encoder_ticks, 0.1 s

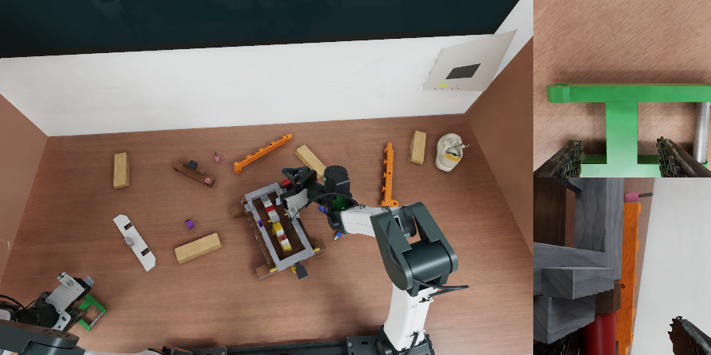R joints 14 119 54 41 -31 -92, 471 -44 96, 64 68 -35, 36 14 92, 50. L joints 70 113 70 -49 14 109, 152 550 37, 24 -11 -97, -62 -78 -6, 45. Camera 57 43 865, 48 -3 -88, -7 -100 -1
2206,3397,2662,2510,1693,996,50,2848,3336,2845,1492,2207,3289,45

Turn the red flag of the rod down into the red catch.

2189,3319,2645,2347,1710,985,50,2841,3375,2844,1514,2205,3288,46
